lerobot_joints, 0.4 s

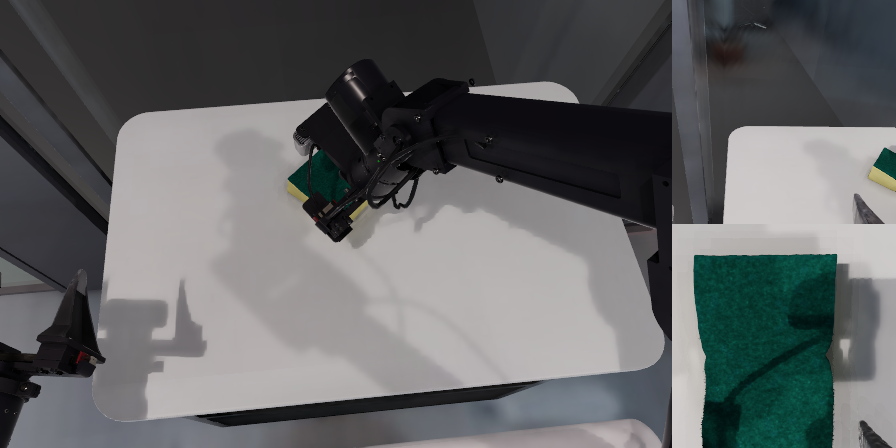R joints 33 120 82 -32 -3 -9, 384 -49 50, 23 21 -95, 66 -75 -1, 87. L joints -1 0 0 -2 7 -7, 247 268 190, 98 -17 -12, -15 -98 15, 88. Camera 75 3 641, 42 -4 -91, -9 -100 0
{"right_j1.pos": 33.1, "right_j2.pos": 119.7, "right_j3.pos": 82.1, "right_j4.pos": -31.9, "right_j5.pos": -2.7, "right_j6.pos": -9.0, "right_grip.pos": 100, "left_j1.pos": -1.0, "left_j2.pos": -0.4, "left_j3.pos": 0.0, "left_j4.pos": -2.3, "left_j5.pos": 6.5, "left_j6.pos": -6.9, "left_grip.pos": 100}

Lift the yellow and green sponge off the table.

{"right_j1.pos": 33.2, "right_j2.pos": 126.1, "right_j3.pos": 83.0, "right_j4.pos": -25.2, "right_j5.pos": -2.8, "right_j6.pos": -9.7, "right_grip.pos": 100, "left_j1.pos": -1.0, "left_j2.pos": -0.4, "left_j3.pos": 0.0, "left_j4.pos": -2.3, "left_j5.pos": 6.5, "left_j6.pos": -6.9, "left_grip.pos": 100}
